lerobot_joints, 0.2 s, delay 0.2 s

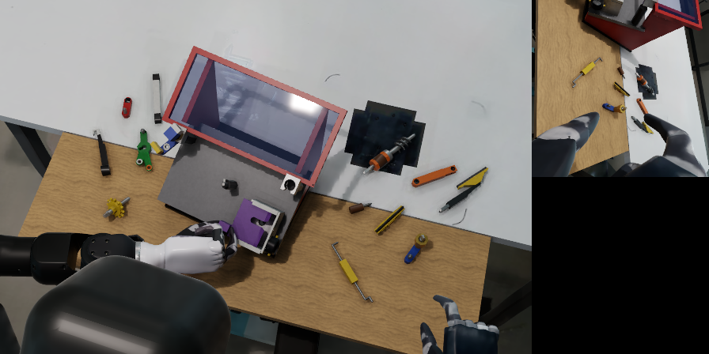R joints 9 -33 -31 -47 -22 9 36, 321 -296 217, 63 49 -60, 71 -5 70, 42, tips 3 85 170, 1 145 182, -12 97 120, -32 101 120, -51 103 119. L joints -40 49 -67 -28 116 -3 -3, 395 64 101, 93 -14 -33, -15 -99 0, 18, tips -13 110 155, -13 155 160, 5 116 106, 20 117 104, 41 119 105. Camera -16 -147 1315, 39 13 -91, 31 -95 0
{"right_j1.pos": 8.8, "right_j2.pos": -32.9, "right_j3.pos": -30.9, "right_j4.pos": -46.8, "right_j5.pos": -22.0, "right_j6.pos": 9.0, "right_j7.pos": 35.6, "right_grip.pos": 48, "right_thumb_x.pos": 2.6, "right_thumb_y.pos": 84.6, "right_thumb_z.pos": 169.6, "right_index_x.pos": 1.1, "right_index_y.pos": 144.7, "right_index_z.pos": 182.4, "right_middle_x.pos": -12.0, "right_middle_y.pos": 96.7, "right_middle_z.pos": 120.1, "right_ring_x.pos": -32.1, "right_ring_y.pos": 100.7, "right_ring_z.pos": 119.6, "right_little_x.pos": -50.7, "right_little_y.pos": 103.5, "right_little_z.pos": 118.7, "left_j1.pos": -40.0, "left_j2.pos": 48.9, "left_j3.pos": -66.8, "left_j4.pos": -27.6, "left_j5.pos": 115.5, "left_j6.pos": -3.2, "left_j7.pos": -3.2, "left_grip.pos": 20, "left_thumb_x.pos": -13.2, "left_thumb_y.pos": 110.5, "left_thumb_z.pos": 155.3, "left_index_x.pos": -13.3, "left_index_y.pos": 155.4, "left_index_z.pos": 160.4, "left_middle_x.pos": 4.7, "left_middle_y.pos": 115.9, "left_middle_z.pos": 106.3, "left_ring_x.pos": 20.1, "left_ring_y.pos": 116.5, "left_ring_z.pos": 103.6, "left_little_x.pos": 41.1, "left_little_y.pos": 119.4, "left_little_z.pos": 104.5}

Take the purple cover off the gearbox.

{"right_j1.pos": 8.8, "right_j2.pos": -32.9, "right_j3.pos": -30.9, "right_j4.pos": -46.8, "right_j5.pos": -22.0, "right_j6.pos": 9.0, "right_j7.pos": 35.6, "right_grip.pos": 44, "right_thumb_x.pos": 2.6, "right_thumb_y.pos": 84.4, "right_thumb_z.pos": 169.6, "right_index_x.pos": 1.1, "right_index_y.pos": 144.9, "right_index_z.pos": 182.4, "right_middle_x.pos": -12.0, "right_middle_y.pos": 96.7, "right_middle_z.pos": 120.1, "right_ring_x.pos": -32.1, "right_ring_y.pos": 100.7, "right_ring_z.pos": 119.6, "right_little_x.pos": -50.7, "right_little_y.pos": 103.5, "right_little_z.pos": 118.7, "left_j1.pos": -39.7, "left_j2.pos": 50.9, "left_j3.pos": -66.3, "left_j4.pos": -26.8, "left_j5.pos": 114.7, "left_j6.pos": -1.8, "left_j7.pos": -0.8, "left_grip.pos": 0, "left_thumb_x.pos": -13.2, "left_thumb_y.pos": 110.4, "left_thumb_z.pos": 155.3, "left_index_x.pos": -13.3, "left_index_y.pos": 155.5, "left_index_z.pos": 160.5, "left_middle_x.pos": 4.7, "left_middle_y.pos": 115.9, "left_middle_z.pos": 106.3, "left_ring_x.pos": 20.1, "left_ring_y.pos": 116.5, "left_ring_z.pos": 103.6, "left_little_x.pos": 41.1, "left_little_y.pos": 119.4, "left_little_z.pos": 104.5}
